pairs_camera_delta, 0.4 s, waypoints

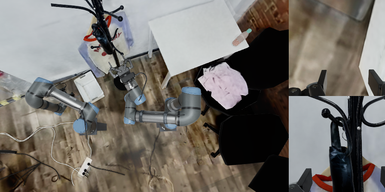R -180 -234 971, -51 -86 -10, 85 -52 12, 88. L -865 26 1883, 3 16 99, 74 -67 9, 57. Camera 2160, 2 -20 -98

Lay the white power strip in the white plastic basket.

R: position x=+0 y=+0 z=+0 | L: position x=-64 y=+149 z=-32 rotation rx=-1.8 ry=-7.0 rz=-18.4 grip=-1
